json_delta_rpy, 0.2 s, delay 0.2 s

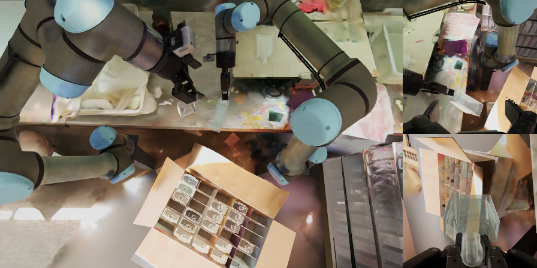R 181 -64 333, -75 -9 -66, 66 -16 -73, 28. L 72 34 602, 15 -56 -82, -98 -18 -5, 88. Camera -218 11 1063, 30 2 -96, 6 -100 0

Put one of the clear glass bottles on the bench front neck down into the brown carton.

{"right": {"position": {"x": -5.4, "y": -0.7, "z": 10.1}, "rotation": {"roll": 2.6, "pitch": 6.1, "yaw": -4.3}, "grip": 0.00}}
